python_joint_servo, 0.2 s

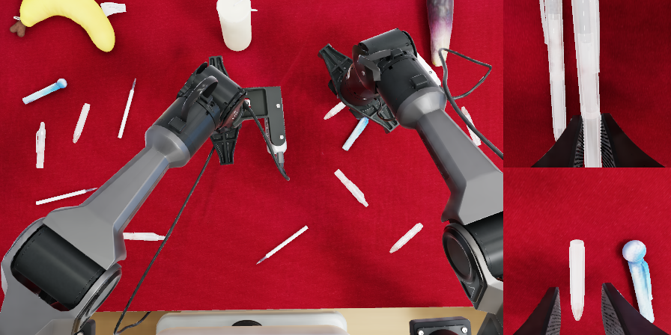R joints 16 131 -94 -3 60 71, 409 -172 46, -3 0 -100, -78 -63 3, 26. L joints -36 135 -104 4 62 47, 383 37 53, 5 0 -100, -99 -9 -5, 10. Camera 257 -10 853, 5 0 -100, -2 -100 -1
right.servo_j([0.285, 2.281, -1.640, -0.045, 1.046, 1.241])
right.gripper.move(0.026)
left.servo_j([-0.620, 2.360, -1.808, 0.065, 1.082, 0.818])
left.gripper.move(0.010)

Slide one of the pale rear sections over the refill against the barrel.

right.servo_j([0.276, 2.283, -1.645, -0.045, 1.035, 1.249])
left.servo_j([-0.635, 2.377, -1.809, 0.105, 1.051, 0.819])
left.gripper.move(0.000)
